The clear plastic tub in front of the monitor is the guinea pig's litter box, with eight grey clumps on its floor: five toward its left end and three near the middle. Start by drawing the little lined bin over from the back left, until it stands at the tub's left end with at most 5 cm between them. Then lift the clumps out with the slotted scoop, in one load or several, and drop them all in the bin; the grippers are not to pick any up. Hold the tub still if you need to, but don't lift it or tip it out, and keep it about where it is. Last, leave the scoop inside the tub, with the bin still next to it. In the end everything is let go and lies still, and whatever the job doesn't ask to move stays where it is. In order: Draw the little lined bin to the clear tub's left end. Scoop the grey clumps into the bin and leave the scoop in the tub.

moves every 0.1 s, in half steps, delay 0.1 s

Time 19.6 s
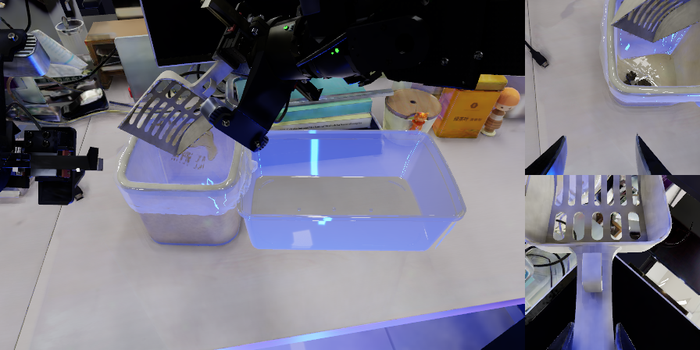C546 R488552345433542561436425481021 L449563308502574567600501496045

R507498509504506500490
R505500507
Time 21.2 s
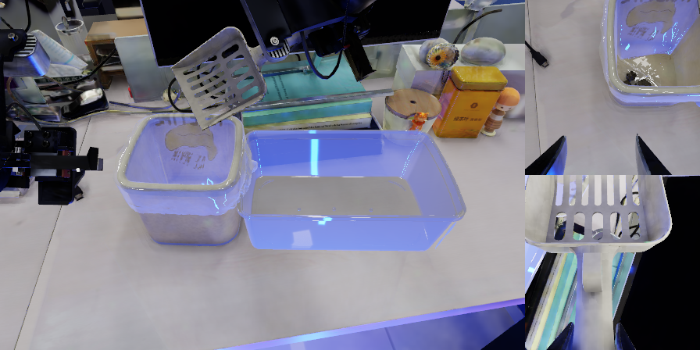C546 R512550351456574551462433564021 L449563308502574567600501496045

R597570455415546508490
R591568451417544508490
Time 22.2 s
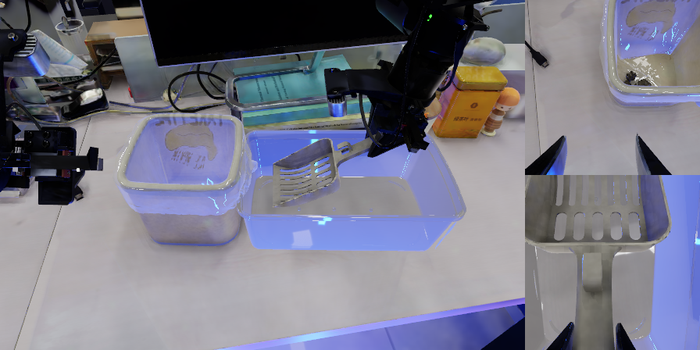C546 R539588341476597505503496600021 L449563308502574567600501496045

R510582497497502492490
R517576496496502496490
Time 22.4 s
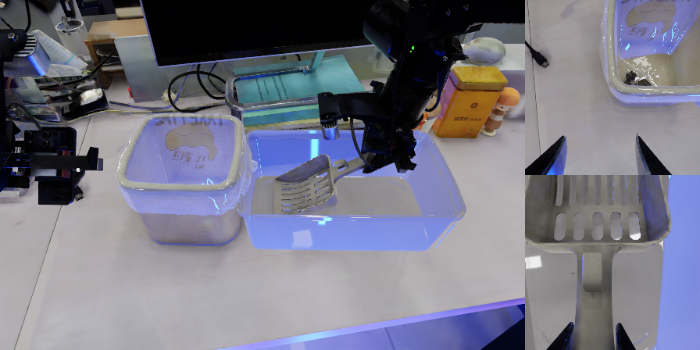C546 R539596341479598505504496600021 L449563308502574567600501496045

R519568494
R521566494
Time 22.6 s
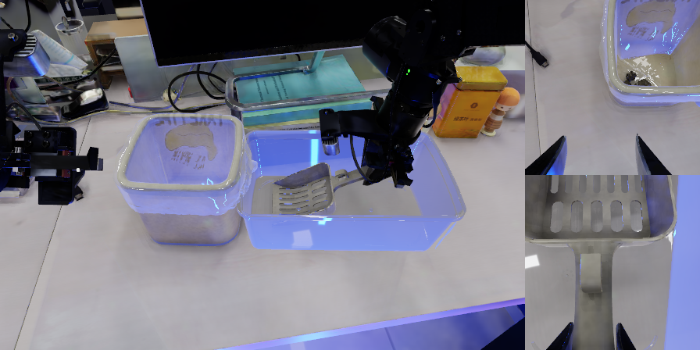C546 R541602341480598506505495600022 L449563308502574567600501496045

R517554494
R511540491494498497490
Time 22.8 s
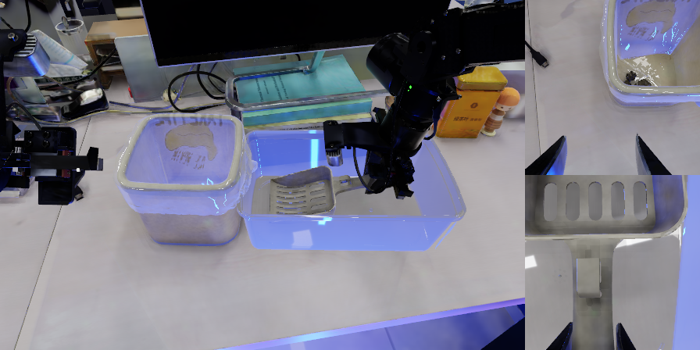C546 R542607342480598506505495600022 L449563308502574567600501496045

R505524490494498497490
R505516488494500497490
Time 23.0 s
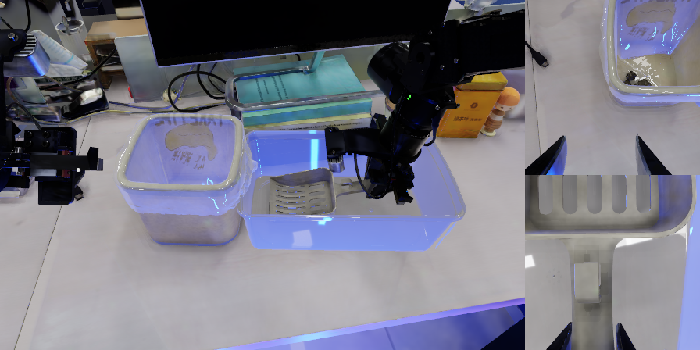C546 R543609342480598506505495600021 L449563308502574567600501496045

R505512488494500497490
R505512488492500497490
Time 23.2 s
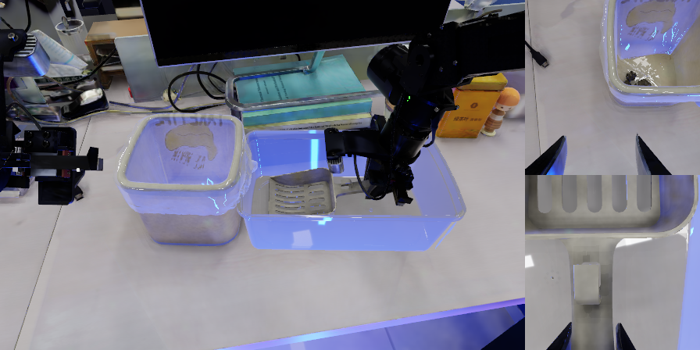C546 R543610342480598506505494600021 L449563308502574567600501496045

R505510486492500497490
R503510486492500497490
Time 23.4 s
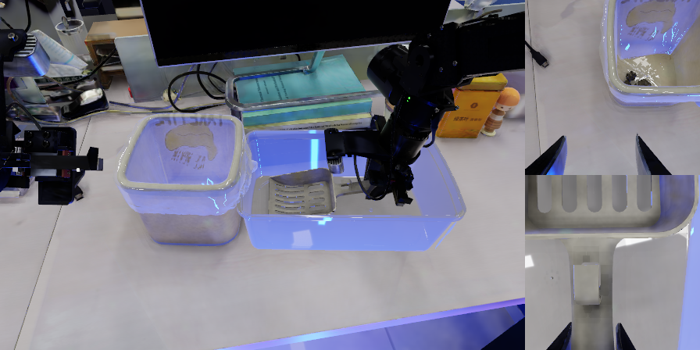C546 R543610342480598506505495600021 L449563308502574567600501496045

R503508488494500497490
R503506490
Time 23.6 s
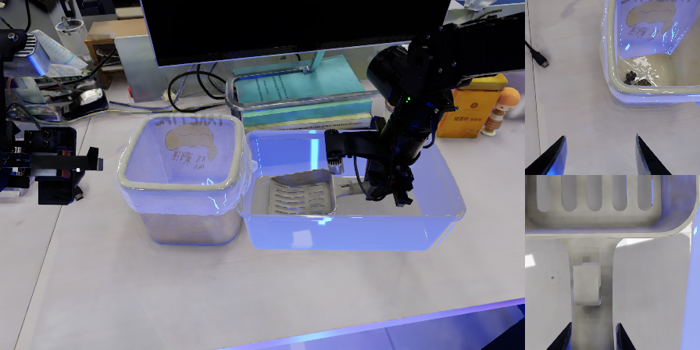C546 R543610342480598505505495600021 L449563308502574567600501496045

R503504492
R501504494
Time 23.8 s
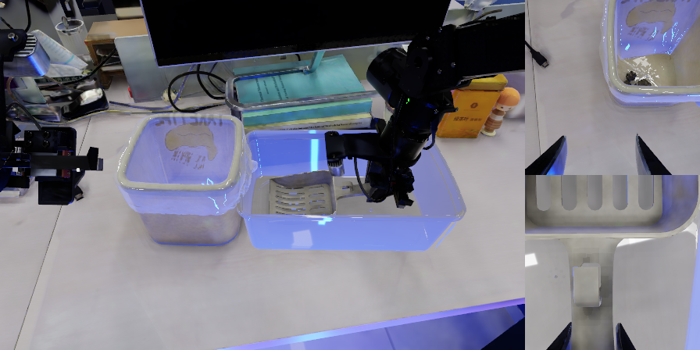C546 R543611341481598504505496600021 L449563308502574567600501496045

hold
hold
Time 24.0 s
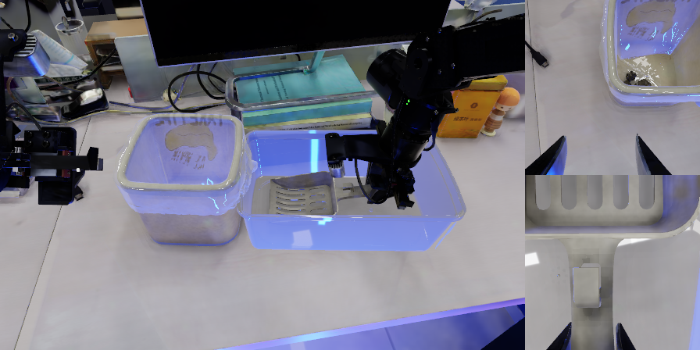C546 R543611341481598504505497600021 L449563308502574567600501496045

hold
hold
R500500500500500500526
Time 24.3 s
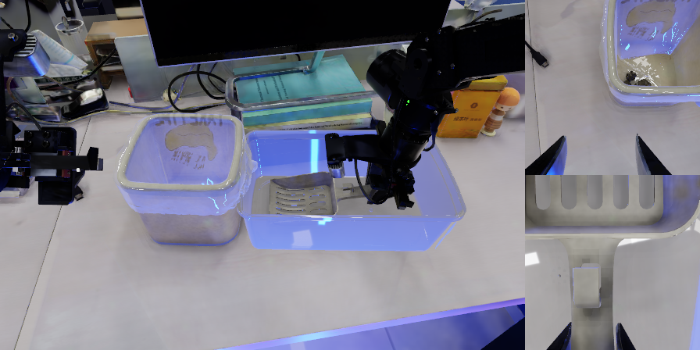C546 R543611340481598504505497600021 L449563308502574567600501496045

R500500500500500500526
R500500500500500502520
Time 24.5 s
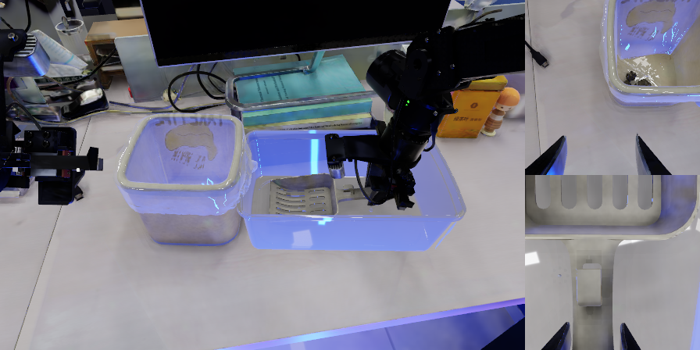C546 R544611340481598504505497600035 L449563308502574567600501496045

hold
R498498502
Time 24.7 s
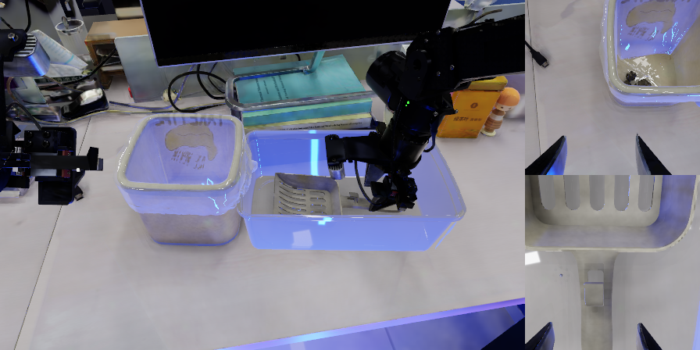C546 R544611340481598503505498600046 L449563308502574567600501496045

R498498504
R498496504
R498482502
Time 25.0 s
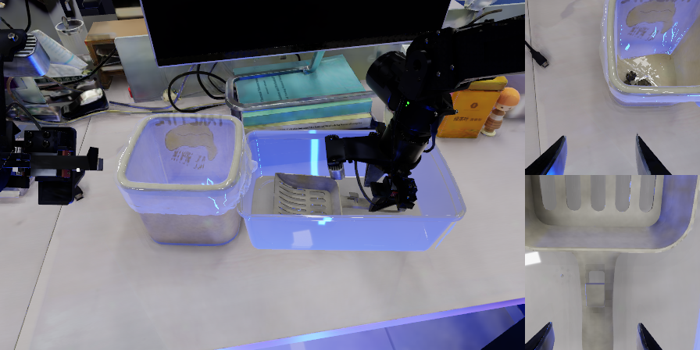C546 R543611340481598503505498600046 L449563308502574567600501496045

R498466500
R501430492
